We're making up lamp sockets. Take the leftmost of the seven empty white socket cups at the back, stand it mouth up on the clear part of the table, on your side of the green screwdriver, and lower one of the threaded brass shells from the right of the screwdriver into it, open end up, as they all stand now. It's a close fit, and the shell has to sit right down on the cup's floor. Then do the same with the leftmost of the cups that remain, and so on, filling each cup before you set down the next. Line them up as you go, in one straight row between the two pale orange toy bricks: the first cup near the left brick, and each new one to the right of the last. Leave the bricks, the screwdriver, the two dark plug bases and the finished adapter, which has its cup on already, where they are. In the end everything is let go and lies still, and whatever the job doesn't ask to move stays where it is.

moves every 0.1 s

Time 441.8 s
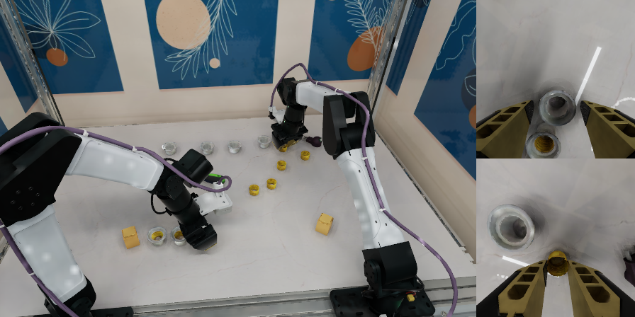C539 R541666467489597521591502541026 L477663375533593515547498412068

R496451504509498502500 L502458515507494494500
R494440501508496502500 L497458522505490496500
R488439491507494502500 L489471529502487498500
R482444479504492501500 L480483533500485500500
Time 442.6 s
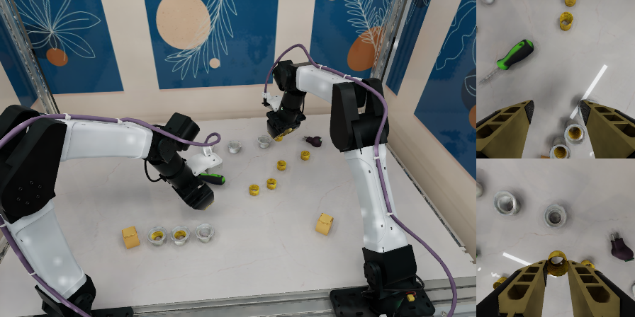C539 R534649456486596524587501550026 L473650394534590528565499424068

R471484463503490501500 L478501538499486501500
R471483467505490502500 L477501539499486501500
R471482468505490503500 L476502538499485501500
R470481469506491503500 L477502538499485501500
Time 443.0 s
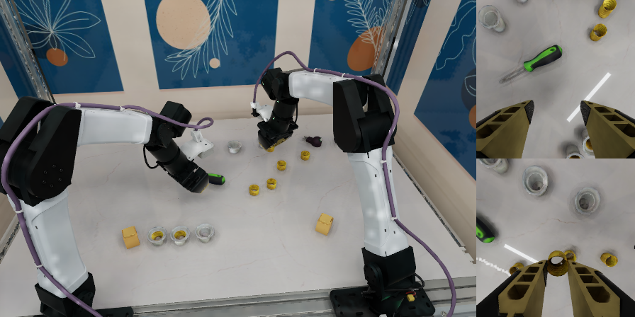C539 R526649444484597520582501557026 L467650407530590532575498434068

R470482469506491503500 L477503537499485502500
R470484467505491503500 L476503538499485502500
R471484467505491503500 L475503538499485502500
R472485467505492503500 L474504538499484502500
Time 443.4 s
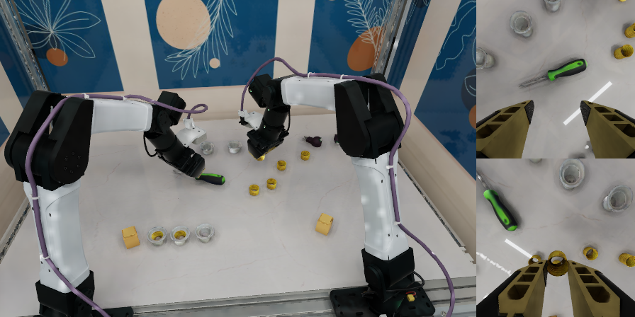C539 R518648433482596519575501566026 L463649419527590535583497444068

R473485467504493503500 L473504537499484502500
R472486467504493503500 L473504537498484502500
R473486467504494503500 L473504537498484503500
R474487465504494503500 L473505537498484503500
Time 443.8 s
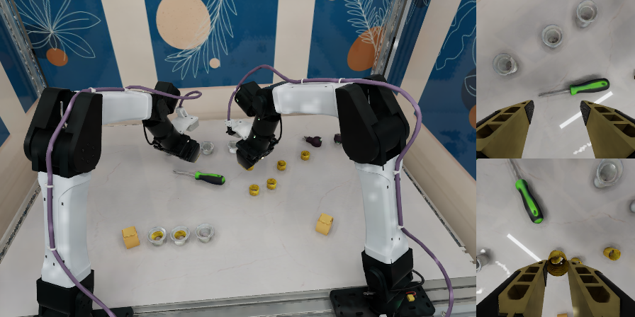C539 R510648422479596517569502573026 L457649433523589539590496456068

R474487465504494503500 L472507535498484503500
R475487466504494503500 L472508534497484503500
R475487467504495502500 L471510534497483503500
R476488467504495502500 L471512535497483503500
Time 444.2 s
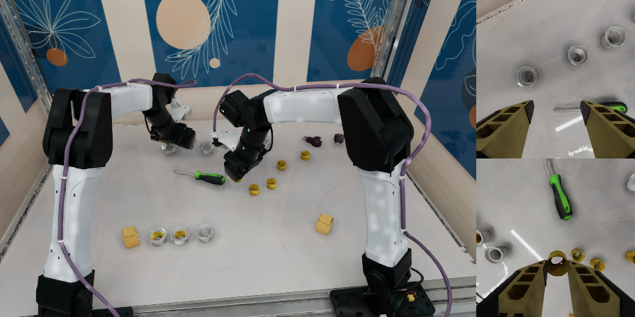C539 R501647410476596515562503579026 L452649446518589542595496469068

R477489467504495502500 L471516533497483503500
R478489466504495502500 L471520532497483502500
R478490467504495502500 L472522527497485503500
R478492467504495502500 L474522524496486503500
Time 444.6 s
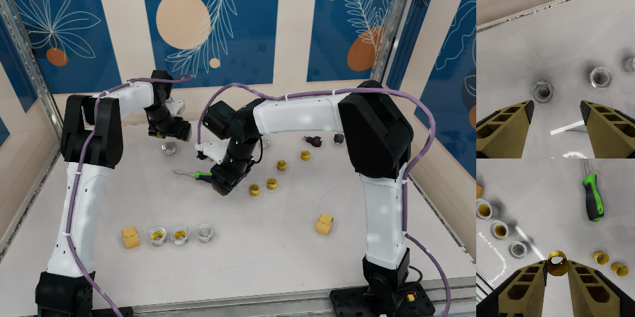C539 R493647398474596512554504584026 L447653457513589544598495482068

R479496468504496501500 L478519517497490503500
R479499469505496501500 L481516512497493503500
R481503473505496501500 L484513503497495503500
R484505478505497502500 L487510501497496503500
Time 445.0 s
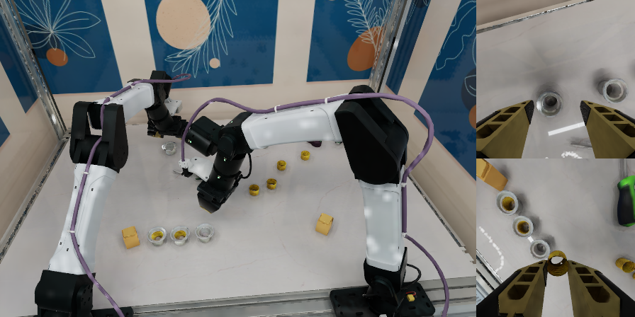C539 R486650386473596510547504588026 L445655461511590543599495486068

R487506484504498502500 L489509499498496503500
R489506489504499501500 L489509499498497503500
R490505492504500501500 L489509499498497503500
R492506493504500501500 L489509500498497503500
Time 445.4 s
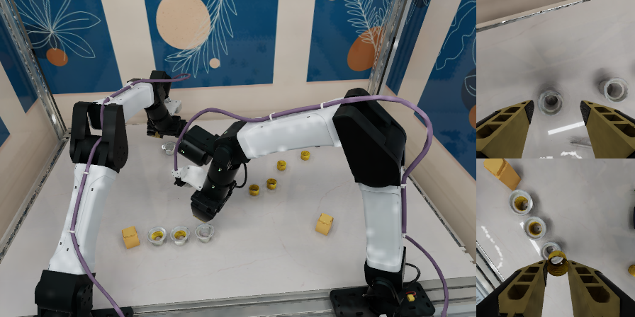C539 R482651382471595509544505590026 L444655461510590543599495487068

R495509494504500500500 L490509500499497503500
R496509495504501499500 L493507500499498502500
R496506498504501499500 L496503500
R496506498503501499500 L499502500
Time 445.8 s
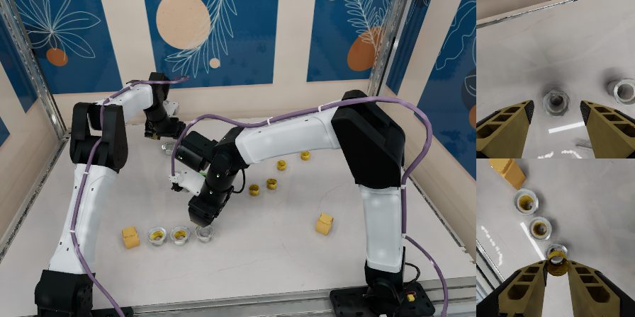C539 R481652380470595510543504590026 L442657461507590542599497489068

R497509498503502499500 L500502499
R496510496503502498500 L501502499
R497510497503502498500 L501502499
R499510499502502498500
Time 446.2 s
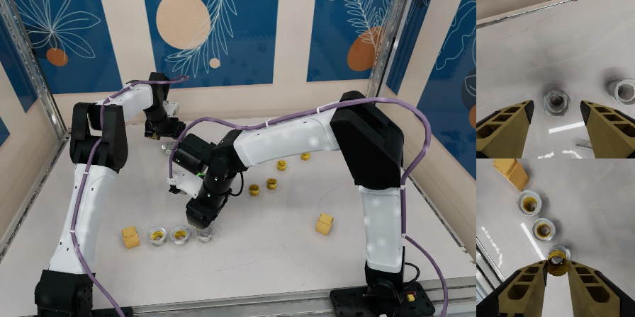C539 R479653378469595510543504590026 L442657461507591542599497489068

R500509501502502498500
R501509502502502497500
R502509501502502497500
R502508501502502497500 L501498502
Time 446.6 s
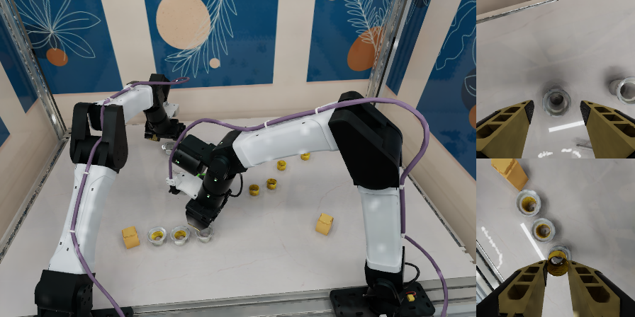C539 R479653379470595510543504590026 L442658460507591541599497489068

R501506501502501498500 L501498502
R500504500 L501498502
R500502500 L501498502
L501498502
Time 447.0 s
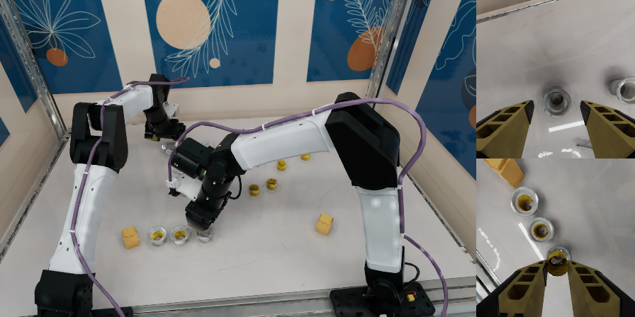C539 R479654379471595512544502590026 L442658461507591541599497489068

L501498502
L501498502
L501498501
L501498501
L501498501
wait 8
R502506499500500498500 L500505500499500500500
R504510499499500497500 L500510499498500501500
R505514499499500496500 L500514498
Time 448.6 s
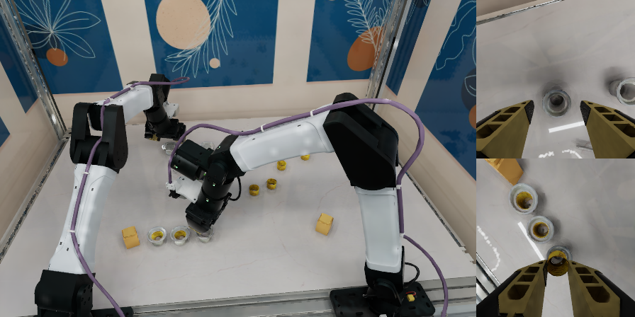C539 R480656378473596512544502590026 L442658461507591541599497489068

R505511500499500497500 L500514498497500501500
R503508500 L500515498497500501500
R502507501499500498500 L500517497496500501500
R501508501 L500517497496500501500
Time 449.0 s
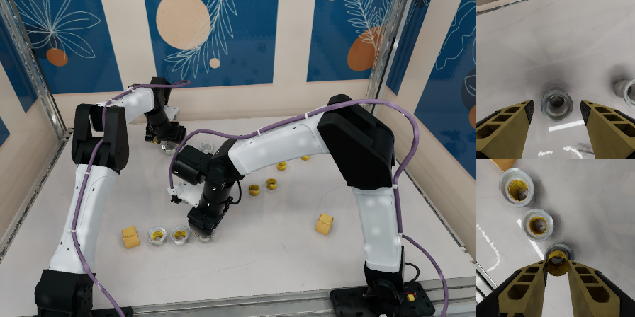C539 R481659378476596510544501590026 L442661460507592539599497489068

R501508501499500498500 L500513497
R501506502 L500511497
R501505502499500499500 L500511497
R501503502 L500510497
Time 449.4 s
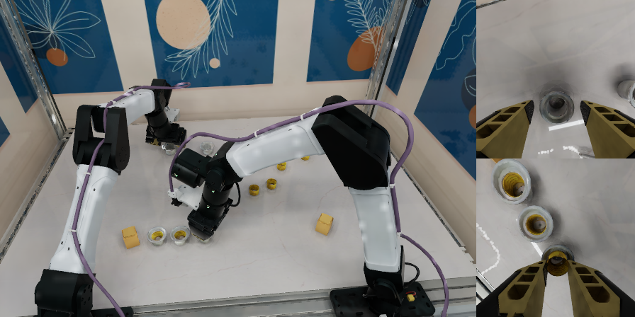C539 R481661378477597510544501590026 L442662461507592539599497489068

R501503501 L500510497
R501503501 L500511496497500501500
R501503501 L500511496497500501500
R501503501 L500511496497500501500
R501503501 L500510496
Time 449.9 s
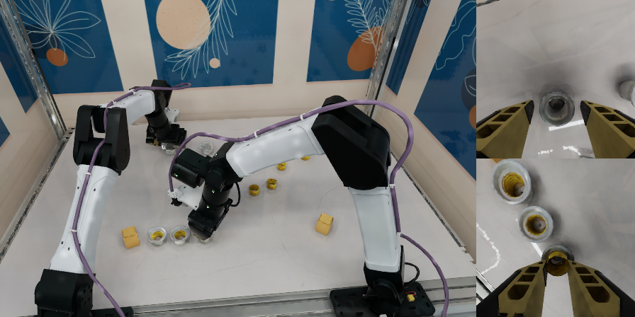C539 R481661378477597510544501590026 L442664460507592539599497489068

R501503501 L499508496
R501503501 L499505497
R501503500 L499502498
R501502500 L499502497
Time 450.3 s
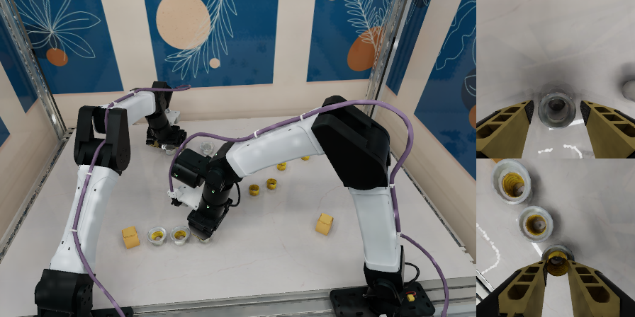C539 R481661378477597510544501590026 L442665460507592538599497489068

R501502500 L499502498
R501502500 L499501498
R501502500 L499501498
R501502500 L499501498
R501502500 L499501498
R501502500 L500501498
R501502500
R501502500
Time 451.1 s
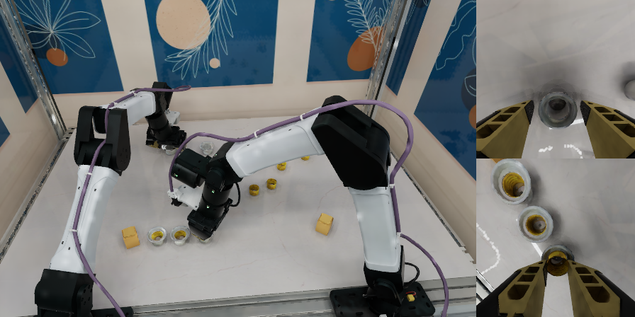C539 R481661378477597510544501590026 L441665460506593537599498489068

R501502500
R501502500
R501502500500500499514 L500500500500500500475
R501502500500500499510 L500500500500500500475
R500501500500500499505 L500500500500500500488
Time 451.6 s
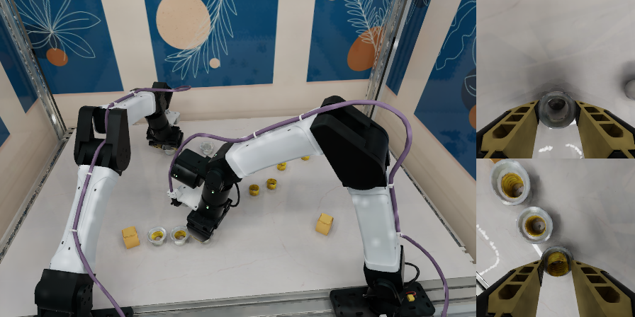C539 R481662378477597510544501590037 L441665460506593537599498489047

R502501499
R502501499
R502501499
R501495499500500500500 L500494501501500499506
R500490500501500502500 L500488501502500499500
R498478501502500504500 L501476503505500499500
R497466503503501506500 L502463505507500499500
R502457509503502505500 L503451501508503499500
R507448516503504506500 L504438498508506499500
R515449526504505506505 L506430488508509498500
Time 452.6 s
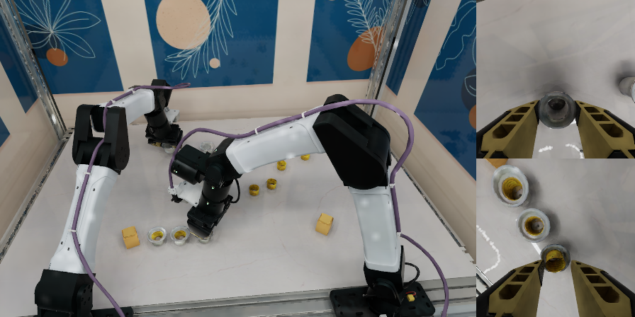C539 R482658380477597511546501589037 L441661459506592538599498489047

R523455533504505506505 L508429479508512498500
R528467534504504505506 L511436470507514498500
R530475531503503504500 L514445466506516498500
R531481527503502504500 L516455465506517497500
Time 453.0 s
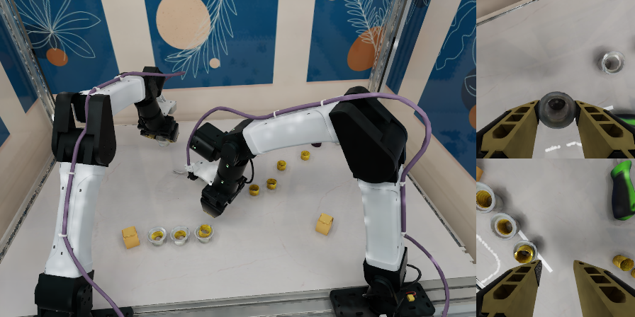C539 R491654392478596515553499585043 L440648448508593537598500480047

R531483525502501504500 L519462464507518496500
R530483525502501504505 L523467465508518496500
R526482527503501506505 L526468468510518495500
R525481527503501506500 L528471471512518495500
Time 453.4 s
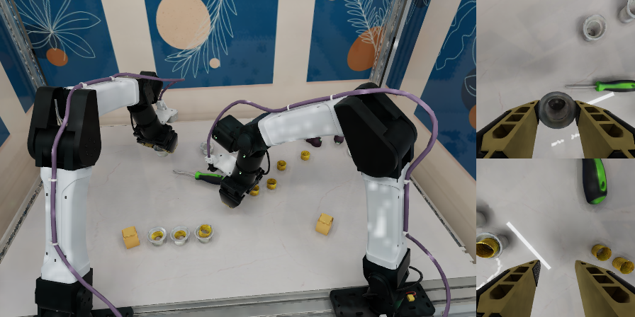C539 R503656401481597515557498582048 L443646433512594532595499468047

R524481527503501507500 L528475472512518494500
R522481529504501507500 L529478472512518494500
R522483529504500507500 L530479473512518494500
R522486529505500507500 L532480474511518494500
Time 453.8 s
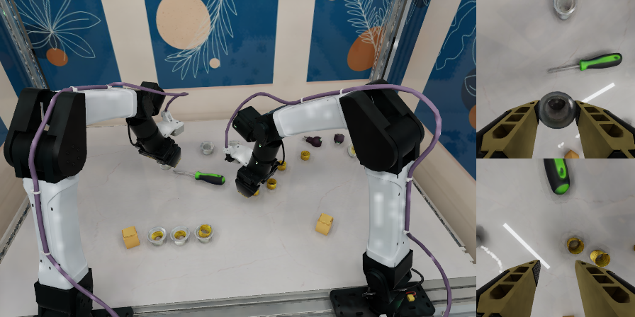C539 R513657410482597516561499579048 L448647420517594531590499455047

R521489529505500507500 L533480474511518493500
R520493530505501506500 L534481474511518493500
R519498530504501506500 L535483473510517493500
R516502528504500505500 L538483474510517493500
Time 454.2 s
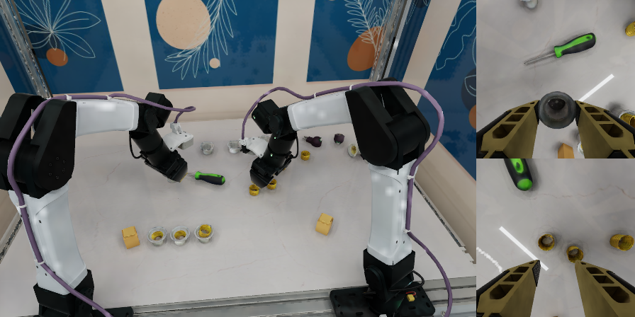C539 R522658419482597518565498576048 L455648408521593529582498443047

R514505526503500505500 L539484475510517493500
R507500521504498505500 L540485475510517493500
R502496518504497506500 L540486475509516492500
R497491513505497506500 L541486476509516492500
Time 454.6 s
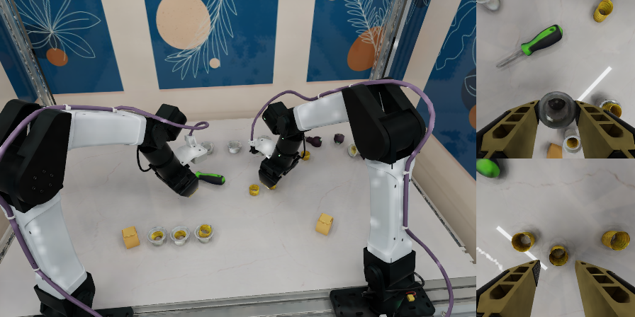C539 R528662424483597517565498576048 L464650398526593526574499432047

R494488510505498506500 L542486477508515492500
R492487509504498506500 L543487477508515492500
R492487507504498506500 L544487478507515492500
R493487507504498505500 L543488478507514492500
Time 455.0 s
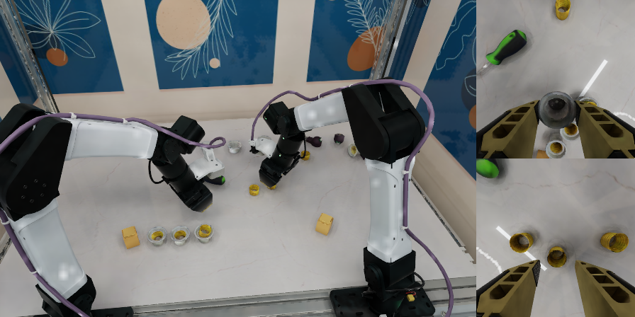C539 R528662424482597517565498576048 L475652389530593523562499422047

R493487507504499505500 L543488479507513491500
R494488507504499505500 L540491480506512491500
R495488507503500504500 L536491484506510491500
R497489505503500503500 L532491489506508492500
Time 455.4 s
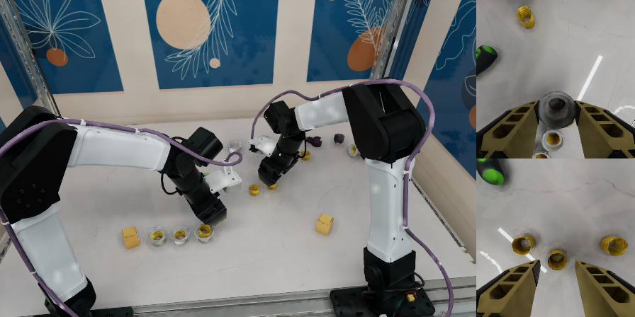C539 R527662425479596518564500577048 L484654381534592520552499415047

R497490504503500502500 L524490496505505492500
R498491503 L520493497505504493500
R499491503 L517497498504504493500
R499492502 L518499496504504494500
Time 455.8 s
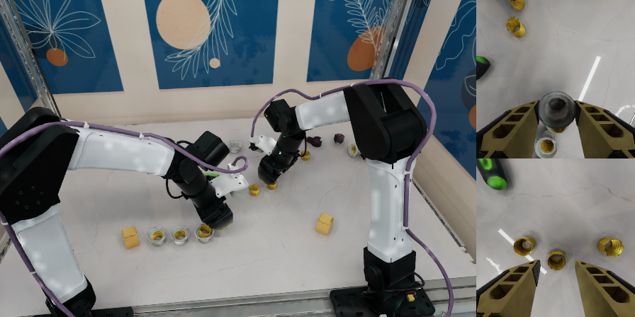C539 R526660426478596520564499577048 L488654379536591520548500412047

R499495502 L517500497503504494500
R500498501 L517499498503504494500
L514498500503503495500
L514498499503502495500
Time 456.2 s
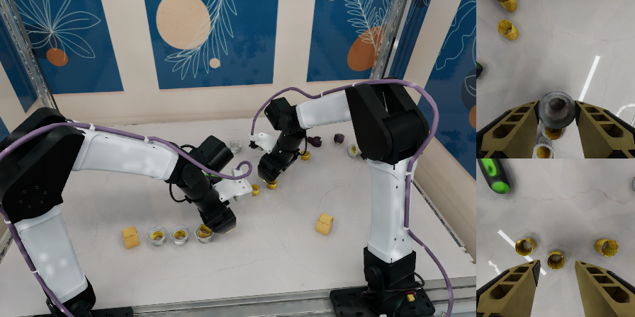C539 R526659426477595520564499577048 L490656378537591519546500411047

L514499498503502495500
L514500498503501495500
L511499500502501495500
L510497502502501495500
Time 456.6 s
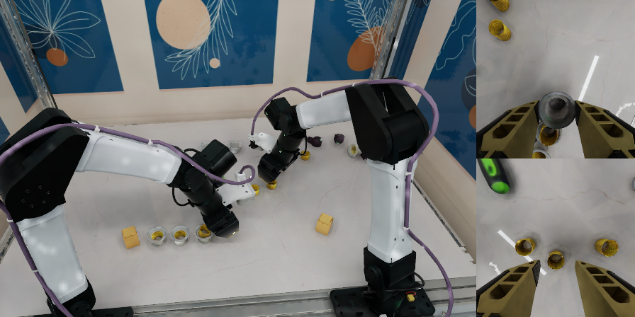C539 R526659426477595521564499577048 L492657377538591518545499411047

L509495503503500495500
L508494503503500495500
L508494503503501495500
L508494502503501495500
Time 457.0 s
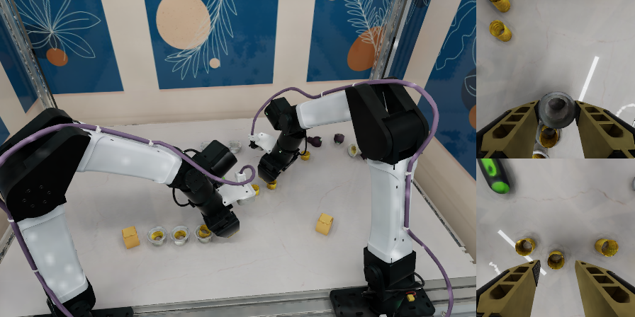C539 R526659426477595521564499577048 L492658377538590519546499411047

L507494502503501496500
L506494501502501497500
L504494501501501497500
L503495500
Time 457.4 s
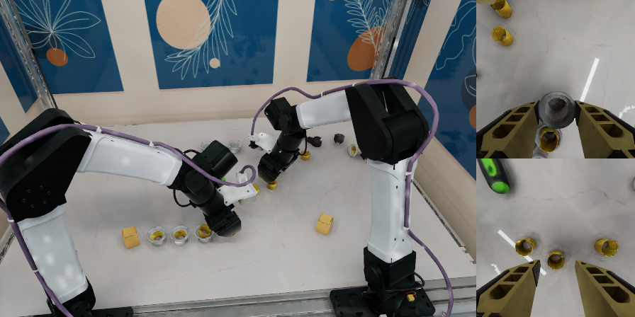C539 R526659426477595521564499577048 L493657378540589521545500411047

L502495500
L501496499
L501496499
L501496499
L501497499
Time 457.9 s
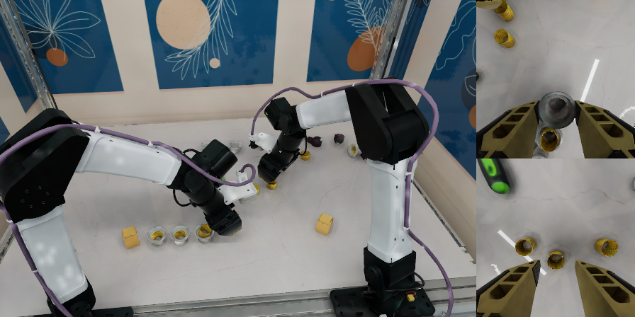C539 R526659426477595521564499577048 L494657378541589521545500411047

hold
hold
hold
hold
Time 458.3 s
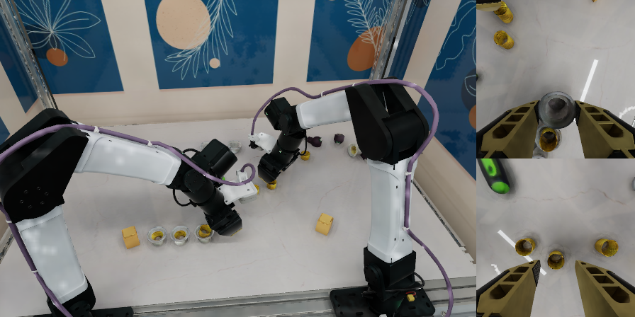C539 R526659426477595521564499577048 L494656378542588520545499411047

hold
L500495501501499499500
L501489501503499498500
R497497497500498500500 L496479503503496498500
R495494494500497500500 L491473506503492498500
R488488487501494501500 L477478508500486501500
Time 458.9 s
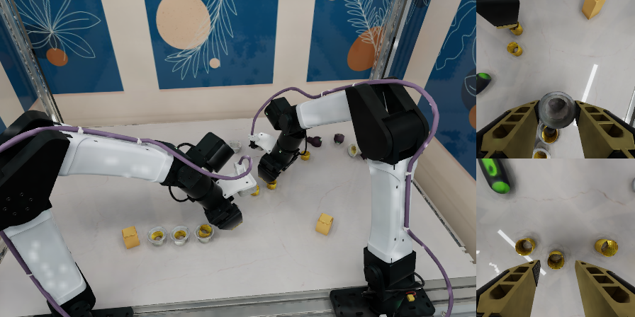C539 R526659426477595521564498577048 L495649378546585524547500412047

R483482480501491502500 L465484510498481503500
R477480472501488502500 L453492513497477506500
R474484464499486502500 L447498514496475507500
R473493457497485501500 L445504511495475508500
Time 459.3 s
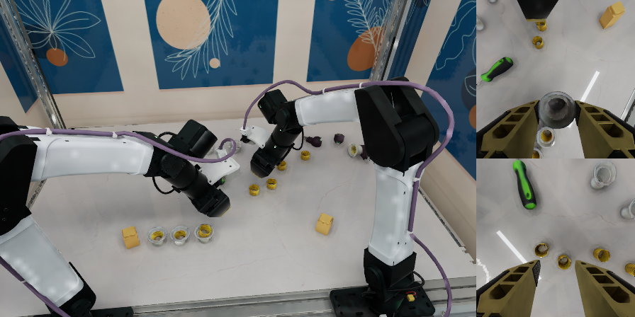C539 R518650423471592526555494583048 L485644382542585531563498422047

R475500453495485500500 L443507509494476508500
R476505452494486500500 L443507509494476508500
R476505453494486500500 L444505508495476508500
R476504454495486501500 L445504507495476507500
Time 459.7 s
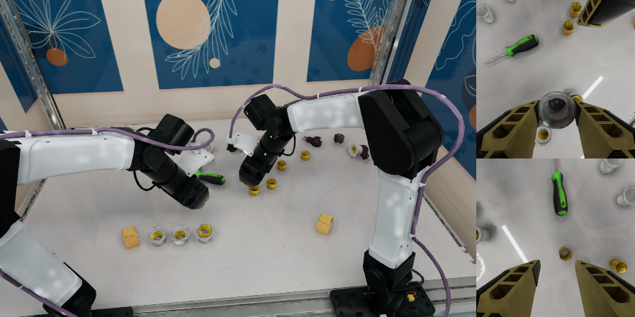C539 R508649413466592521543495590048 L471643385533587536578496438047

R476503455496486501500 L445505506494476507500
R475503456496486501500 L444506506493476507500
R474502458497486502500 L444506506493476507500
R474503459497486502500 L445507505493476507500
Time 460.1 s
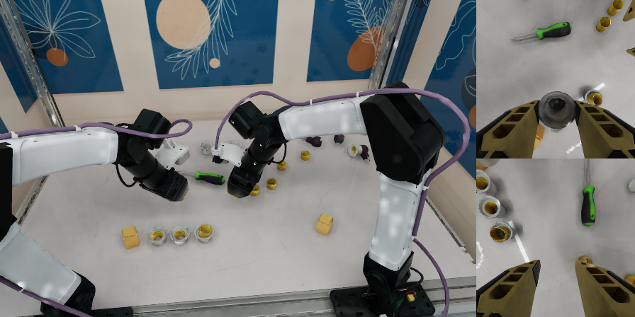C539 R499648402463591516530496595048 L456643388523589538591494458047

R474503459497486503500 L446506505494477506500
R472505461498486504500 L451507505495479505500
R472506461498486504500 L455509504495482505500
R473509464498486504500 L466509501496488505500
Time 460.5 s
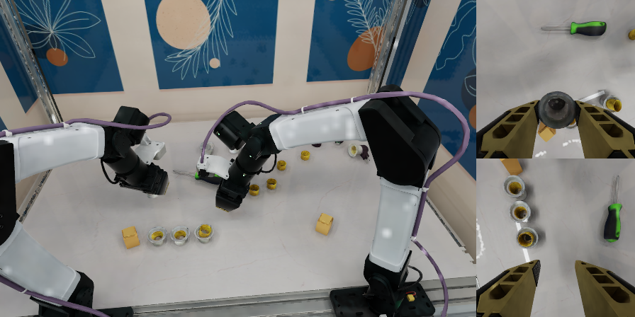C539 R490648392458590510517497599048 L444644391516590540597494477047

R476511468498488504500 L474510499496493505500
R481514473498490503500 L481511497496496505500
R488515480497493501500 L485510496496497505500
R490516482497494500500 L488510496496498505500
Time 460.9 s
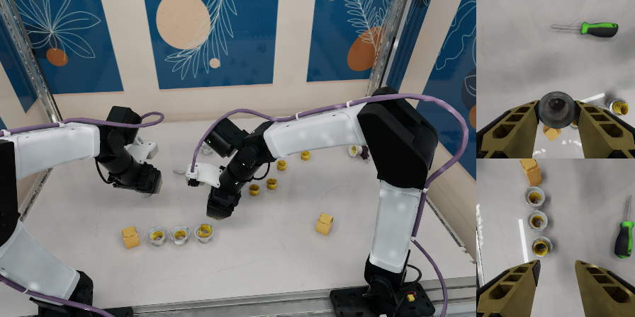C539 R484648386454588508509496600048 L441644392514591540598494481047

R491517483497494500500 L490509496496499505500
R491520482496494499500 L490509496496499505500
R492522482496495498500 L490509496496499505500
R494523483496495498500 L490509496496499505500
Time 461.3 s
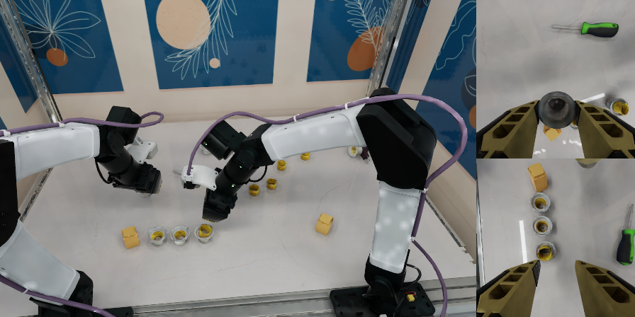C539 R481648384452587507505495600048 L440644392513591540598494481047

R494524483496496497500 L491508496496499505500
R495524484495497497500 L493508496496499504500
R495524484495498497500 L495506497497500503500
R497523487495498497500 L497503498
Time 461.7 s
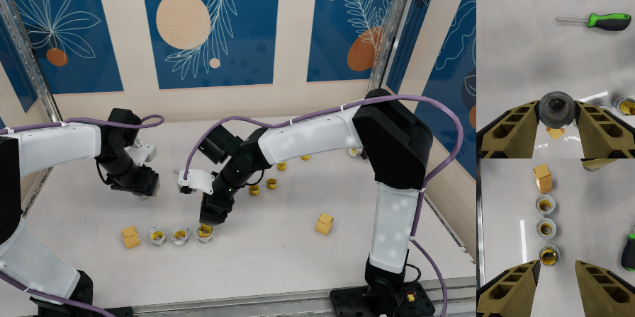C539 R479649382451587506503495600048 L438646391510592537598497482047

R499521488495499497500
R500521489495499496500
R501521489495499496500
R501521489495499496500
R501521490495500496500
